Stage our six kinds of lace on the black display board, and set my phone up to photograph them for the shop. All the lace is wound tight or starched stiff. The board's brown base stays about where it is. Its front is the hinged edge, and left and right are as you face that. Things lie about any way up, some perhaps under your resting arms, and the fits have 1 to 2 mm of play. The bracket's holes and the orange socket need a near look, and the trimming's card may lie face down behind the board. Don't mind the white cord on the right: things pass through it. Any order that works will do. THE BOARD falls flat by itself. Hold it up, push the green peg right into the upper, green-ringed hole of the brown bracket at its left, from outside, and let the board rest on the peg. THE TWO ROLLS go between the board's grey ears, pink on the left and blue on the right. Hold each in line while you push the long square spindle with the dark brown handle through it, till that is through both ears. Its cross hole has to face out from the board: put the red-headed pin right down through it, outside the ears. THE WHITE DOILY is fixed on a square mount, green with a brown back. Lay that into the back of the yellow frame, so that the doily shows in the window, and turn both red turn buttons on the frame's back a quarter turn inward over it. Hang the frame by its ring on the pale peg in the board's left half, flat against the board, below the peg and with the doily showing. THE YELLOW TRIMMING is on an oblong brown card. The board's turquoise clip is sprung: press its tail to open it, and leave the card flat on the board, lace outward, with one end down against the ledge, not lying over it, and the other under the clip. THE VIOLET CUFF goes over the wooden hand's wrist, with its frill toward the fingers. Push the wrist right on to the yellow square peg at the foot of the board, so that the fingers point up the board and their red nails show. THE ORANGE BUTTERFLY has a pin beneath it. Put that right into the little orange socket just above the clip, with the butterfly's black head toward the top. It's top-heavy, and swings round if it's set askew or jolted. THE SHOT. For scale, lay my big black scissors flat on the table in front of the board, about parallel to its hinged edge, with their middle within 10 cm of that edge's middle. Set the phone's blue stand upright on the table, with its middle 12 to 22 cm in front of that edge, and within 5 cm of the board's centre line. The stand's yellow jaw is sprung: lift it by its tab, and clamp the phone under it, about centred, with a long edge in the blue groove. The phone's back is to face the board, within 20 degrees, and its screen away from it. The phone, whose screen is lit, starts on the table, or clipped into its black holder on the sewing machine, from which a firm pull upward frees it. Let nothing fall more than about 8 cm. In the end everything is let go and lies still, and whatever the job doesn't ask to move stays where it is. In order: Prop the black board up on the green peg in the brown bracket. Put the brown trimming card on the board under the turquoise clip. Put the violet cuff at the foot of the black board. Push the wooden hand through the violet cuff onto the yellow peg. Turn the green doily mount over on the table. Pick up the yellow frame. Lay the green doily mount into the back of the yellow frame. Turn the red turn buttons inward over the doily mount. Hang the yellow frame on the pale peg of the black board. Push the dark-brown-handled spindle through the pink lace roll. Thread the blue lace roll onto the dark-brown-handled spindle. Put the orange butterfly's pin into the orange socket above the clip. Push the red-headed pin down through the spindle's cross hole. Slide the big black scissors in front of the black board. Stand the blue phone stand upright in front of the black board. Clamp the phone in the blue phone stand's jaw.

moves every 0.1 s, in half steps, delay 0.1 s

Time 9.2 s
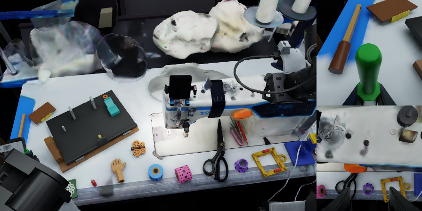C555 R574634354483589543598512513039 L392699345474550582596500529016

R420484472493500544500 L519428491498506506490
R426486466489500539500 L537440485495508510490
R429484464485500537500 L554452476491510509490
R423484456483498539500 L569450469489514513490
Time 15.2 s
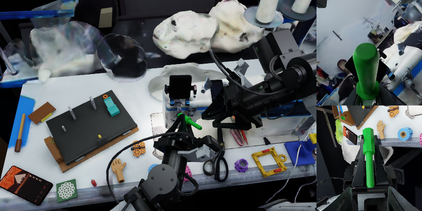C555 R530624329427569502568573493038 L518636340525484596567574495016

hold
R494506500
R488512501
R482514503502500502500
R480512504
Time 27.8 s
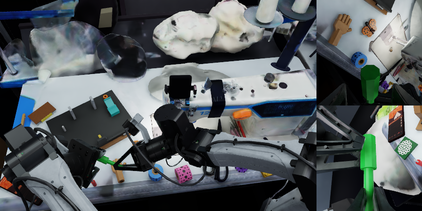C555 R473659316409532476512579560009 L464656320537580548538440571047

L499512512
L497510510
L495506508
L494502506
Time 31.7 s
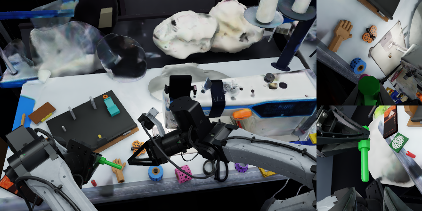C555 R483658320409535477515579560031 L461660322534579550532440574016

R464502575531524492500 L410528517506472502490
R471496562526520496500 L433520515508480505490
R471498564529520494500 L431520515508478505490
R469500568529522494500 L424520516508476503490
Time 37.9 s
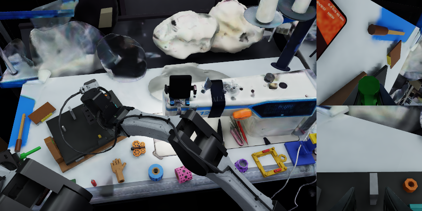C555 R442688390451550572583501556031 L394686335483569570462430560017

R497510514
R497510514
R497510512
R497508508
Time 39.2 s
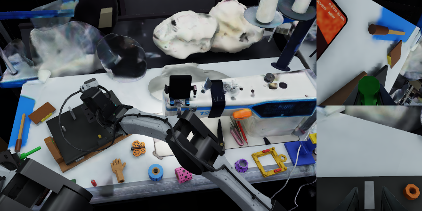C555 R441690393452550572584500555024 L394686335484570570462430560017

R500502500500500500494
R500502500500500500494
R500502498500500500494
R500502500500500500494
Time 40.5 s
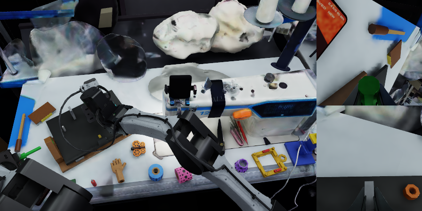C555 R441690393452550572583500555008 L394686335484569570462430560017

hold
R493466507505502508500
R489432515513502517500
R491426513515502519500
R491422511515502519500
R493414509518502522500
R496406506520502524500
R498394502522502526500
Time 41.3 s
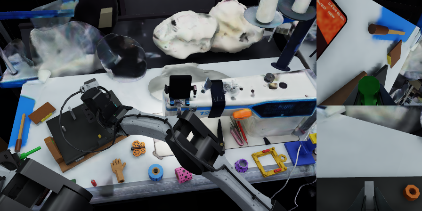C555 R441690393452548573583500555008 L394686335484569570462430560017

R502384498524504526500
R506370494526504526500
R513358493526506528500
R515354489526506528500
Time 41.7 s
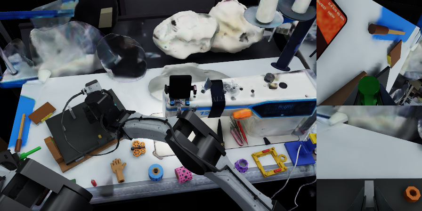C555 R441688393449540576583500556008 L394686335484569570462430560017

R515346485528506528500
R511354489524504526500
R509348487526504528500
R505356490522502526500
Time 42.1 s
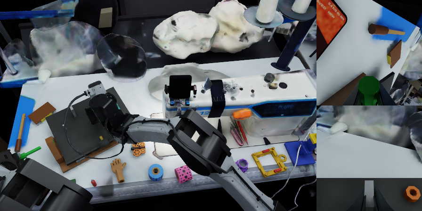C555 R444684391448534579584500555008 L394686335484569570462430560017

R509348485524502528500
R507354489522502526500
R510348481524504528500
R507356487522504526500
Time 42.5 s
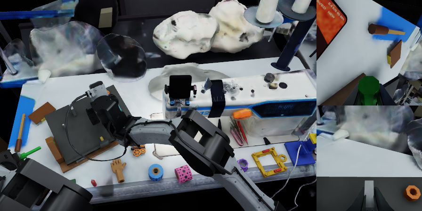C555 R445681390447528580584501555008 L394686335484569570462430560017

R512348481526504528500
R507358485522502528500
R512354477524502530500
R516352471526502530500
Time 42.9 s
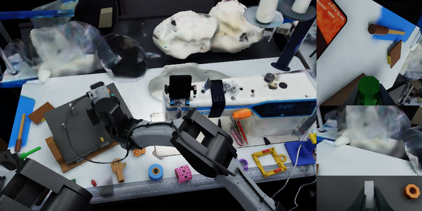C555 R446677388447523581584500555008 L394686335484569570462430560017

R514358475524502528500
R516360471524502528500
R518364469526502530500
R523362462528502532500
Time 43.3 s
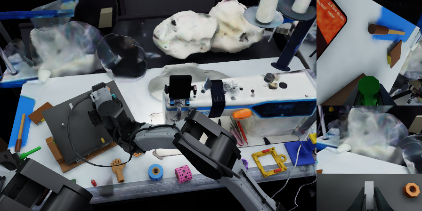C555 R448673385446516583584500555008 L394686335484569570462430560017

R525364460528502532500
R527372458528502530500
R527380458526502530500
R523390466520502526500
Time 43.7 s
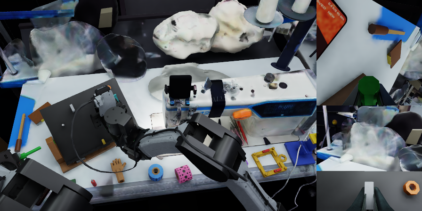C555 R451667381445505583583500555008 L394686335484569570462430560017

R520402470518502524500
R520412472516502521500
R520418470515502519500
R518422473513502519500
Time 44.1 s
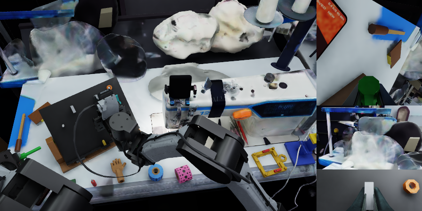C555 R453664377445498584584500555008 L394686335484569570462430560017

R518428475511500517500
R518430475511500517500
R518432473511500517500
R518436475509502515500
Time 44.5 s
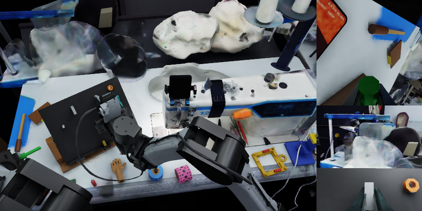C555 R454663375445494583583499555008 L394686335484569570462430560017

R514438481507502515500
R511440485505502512500
R511442487505500512500
R511442487505500512500
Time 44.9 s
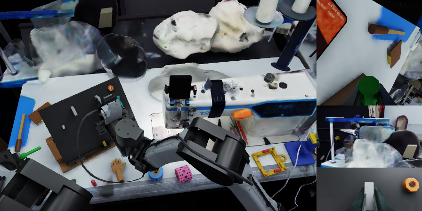C555 R455662374445492583584499555008 L394686335484569570462430560017

R509442487505500512500
R507444491503500512500
R507446493503500512500
R504448494505500512500
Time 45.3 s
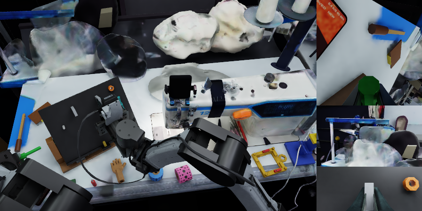C555 R455661373445492583584499555008 L394686335484569570462430560017

R504450496505500512500
R502452500507500513500
R502452500507500513500
R502454500507500513500
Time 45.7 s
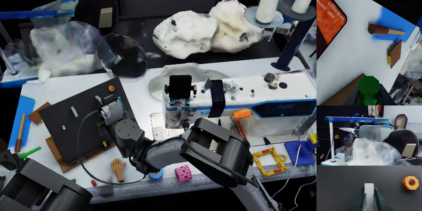C555 R456661372446493584584499554008 L394686335484569570462430560017

R502454500507500513500
R504450496509500515500 L504500502
R507444493511500517500 L510500505500502500490
R507446493511500517500 L510500505
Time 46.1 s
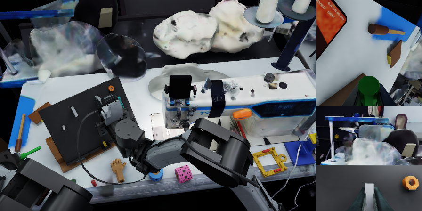C555 R456661372446493584584499554008 L394686335484569570462430561017

R509442491513500519500 L512500503500502500490
R509438489514500521500 L514502503498504498490
R509438491514500521500 L512502501
R509434489516498523500 L516504503
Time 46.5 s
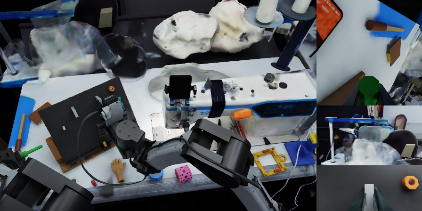C555 R456661371446492584584499554008 L395686336485569570463430561017

R511432487516498525500 L516502503500504498490
R511432489516498525500 L514502503
R511432491514500523500 L510502501
R508434495514500523500 L508504499
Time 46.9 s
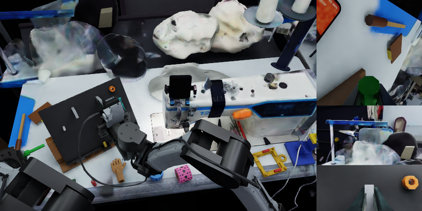C555 R457660370446490584584499554008 L397685337486569571464430562017

R508434495512500523500 L508504499
R506434494512498523500 L508506499
R506434494512498523500 L508506497
R506434494512500523500 L508506497
R508436497512500523500 L508506497
R508436497512500523500 L506506496
R508438497512500521500 L504504498
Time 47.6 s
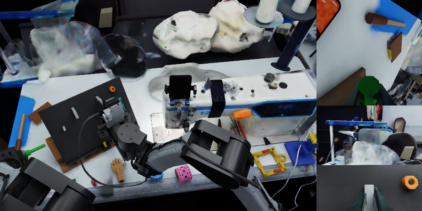C555 R457660370447490584584499554008 L397685337486569571464430562017

R506440496512498521500
R506442496512498521500
R504442496510498521500
R504444494510498521500
R504444494510498521500 L506502500498498500490
R504444494510498521500 L510502503498496500490
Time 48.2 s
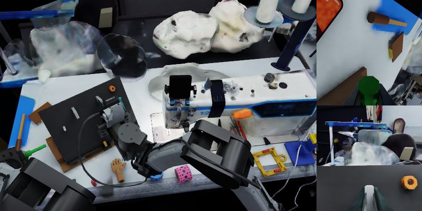C555 R457659370447490584585500553008 L398686337487569571464430562017

R504444494510498521500 L508502501
R504446494510498521500
R504448496510498521500 L494500500
R504450496510500521500 L494500502
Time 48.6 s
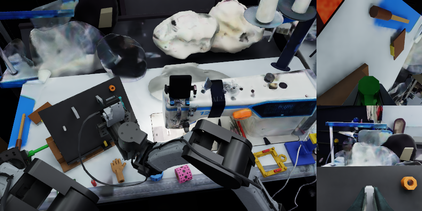C555 R457659370447490584585500553008 L400686337487570570464431562017

R504450496510500521500 L494500502
R504450496510500521500 L494500502
R504450496510500521500 L494500500
R504450496510500521500 L494500500
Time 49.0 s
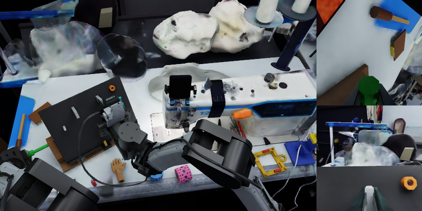C555 R457659370447490584584500554008 L400686337487570570463431562017

R504450496510500521500 L494500500
R506450496510500521500 L496500500
R506452496510500521500
R506452496510500521500
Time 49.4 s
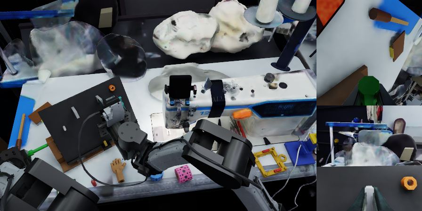C555 R457659370447490584584500554008 L399686337486570570463431562017

R506452496510500521500
R506454494510500521500
R508454495510500521500
R508456495511500519500
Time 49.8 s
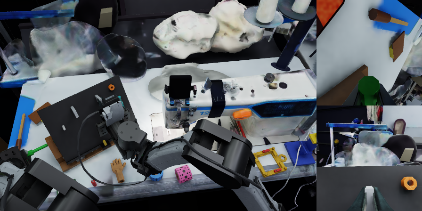C555 R457658370447489584584500554008 L399686337486570570463431562017

R508458495511500519500
R508458495511500519500 L500500502500498498490
R508458495511500519500 L502500504
R508458495511500519500 L502500504
R508458495510500521500 L502500504
R508458495511500519500
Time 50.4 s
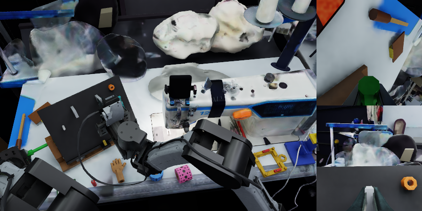C555 R457658370447489584584500554008 L399686337485570570462431561017

R508458495511500519500
R508456495510500521500
R508458495510500521500
R508456495510500521500
R508456495510500521500
R508456495510500521500 L500500500500498498490
R508456495510500521500
R508456495510500521500 L502500500
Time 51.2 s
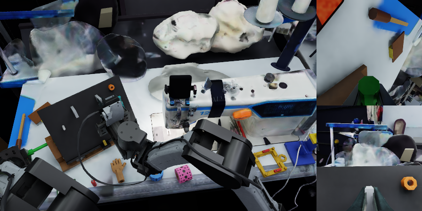C555 R457658370447489584584500554008 L399686338485570570461431561017

R508456495510500521500 L504500500
R508456495510500521500 L506500502
R508456495510500521500 L506498502
R508456495510500521500 L506496502
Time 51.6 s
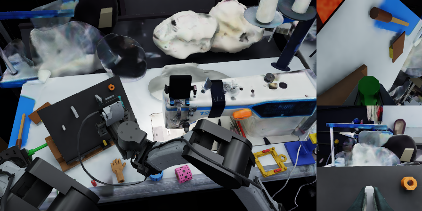C555 R457658370447489584584499554008 L399686338485570570461431561017

R510456495510500521500 L506496502
R508456495510500521500 L508498503
R508456495510500521500 L508498503
R510456495510500521500 L510496505
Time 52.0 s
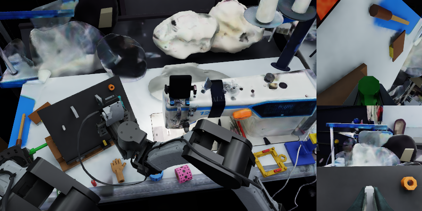C555 R457658370447489584584499554008 L400686339486570570461431561017

R510456497510500521500 L514496505
R510456497510500521500 L512496505
R510456495510500521500 L512498505
R510456497510500521500 L512498505
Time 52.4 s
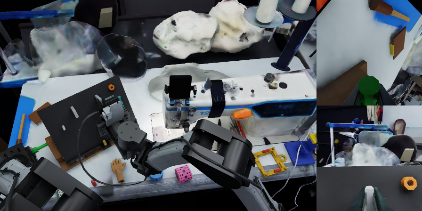C555 R457658370447489584584499554008 L402686340486570570461431561017

R510456497510500521500 L512498505
R510456497510500521500 L512498505
R510456497510500521500 L514498505
R510456497510500521500 L512498505
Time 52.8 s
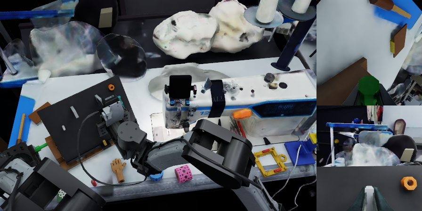C555 R457658370447489584584499554008 L404686341486570570461431561017

R510456497510500521500 L512498505
R510456497510500521500 L514498505
R510456497510500521500 L512498505
R510456497510500521500 L512498505
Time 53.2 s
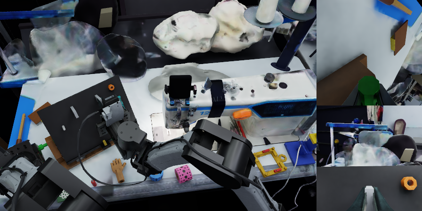C555 R457658370447489584584499554008 L406686342486570570461431561017

R510456497510500521500 L514500505
R510456495510500521500 L512498505
R510456495510500521500 L512498505
R510456495510500521500 L514498505
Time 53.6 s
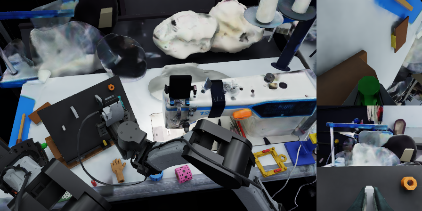C555 R457658370447489584584499554008 L408686343486570570461431561017

R510456495510500521500 L512498505
R510456495510500521500 L508498503
R510456495510500521500 L504500500
R510456495510500521500 L504500500
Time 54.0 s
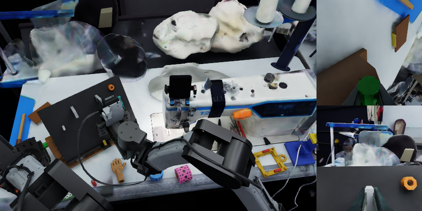C555 R457658370446489584584499554008 L409686344485570569461431561017

R510456495510500521500 L504498500
R510456497510500521500 L504498500
R510456497510500521500 L504498500
R510456495510500521500 L504498500
R510456495510500521500 L504500500
R510456497510500521500 L504500500
R510456495510500521500
R510456497510500521500
R508456495510500521500
R508456495510500521500
R510456495510500521500
R510456497510500521500
R510456495510500521500
R510456495510500521500
R510456495510500521500
R510456495510500521500
R510456495510500521500
R510454495510500521500
R506460498507500519500
R504462500505500516500
R502466504503500514500
R500468506501500512500
R498472506499500510500
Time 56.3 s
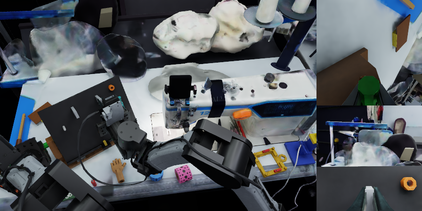C555 R457658371446490584584499554008 L409686344485571569461432561017

R495476510497500508500
R493480511496500506500
R491484513494500504500
R491488513494500502500
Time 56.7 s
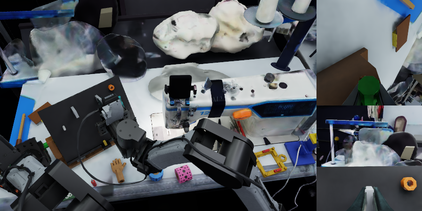C555 R457659371446492584584499554008 L409686344485571569461432561017

R489490513494500500500
R489494513494500500500
R489496513492502497500
R489498513492502495500
